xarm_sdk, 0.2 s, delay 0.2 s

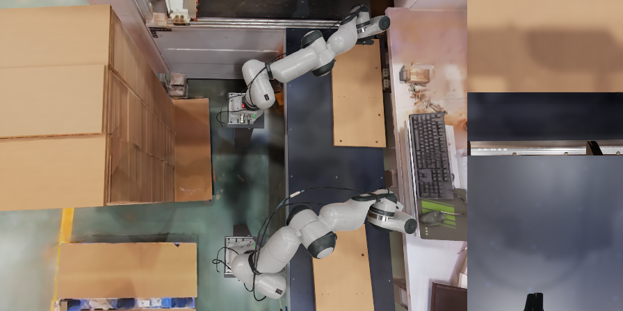R 636 -147 98, -2 20 -98, 100 9 -1, 2. L 673 988 47, 1 50 -87, -100 3 1, 84. Camera -114 -91 1513, 0 15 -99, 100 2 0
right.set_servo_cartesian([635.9, -147.4, 98.5, -179.7, -11.9, 95.4])
right.set_gripper_position(16)
left.set_servo_cartesian([673.4, 987.7, 46.9, 179.6, 29.8, -91.8])
left.set_gripper_position(802)

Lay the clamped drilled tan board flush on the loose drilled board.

right.set_servo_cartesian([635.6, -147.8, 98.0, -179.6, -11.9, 95.3])
right.set_gripper_position(21)
left.set_servo_cartesian([673.0, 985.7, 39.9, 179.6, 29.6, -91.7])
left.set_gripper_position(799)
